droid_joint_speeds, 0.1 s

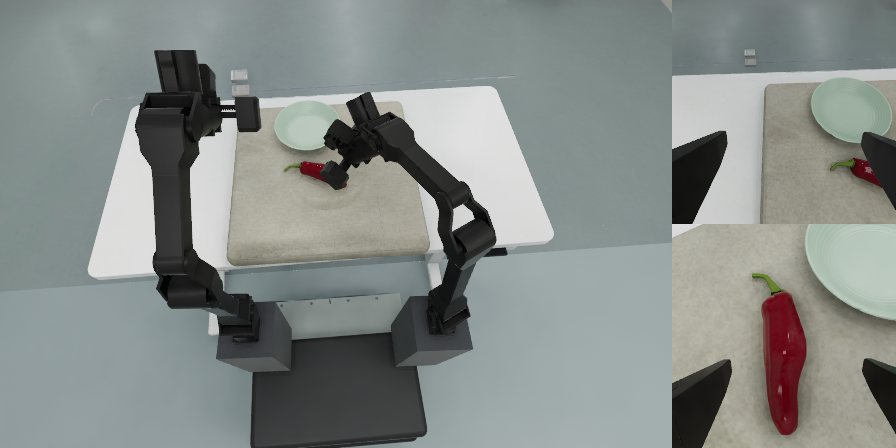R joints 28 102 92 -46 -19 -25, 376 12 75, 32 54 -77, 85 -52 -1, 86. L joints -1 84 116 -71 -1 0, 355 241 280, 78 -1 -62, -2 -100 -1, 86. Camera -182 23 798, 46 -1 -89, -4 -100 0

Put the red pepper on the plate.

[0.05, 0.04, -0.13, 0.20, 0.02, 0.03, 0.00, 0.00, 0.00, 0.00, 0.00, 0.00, 0.00, 0.00]
